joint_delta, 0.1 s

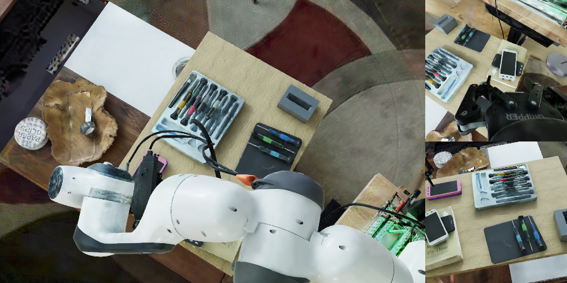R joints 15 47 9 -86 -16 95 -9, 507 166 362, -49 -38 -78, -62 78 1, 88. Camera 331 192 1643, 16 -17 -97, -74 -68 0

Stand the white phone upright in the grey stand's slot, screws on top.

R493482499475531491544499
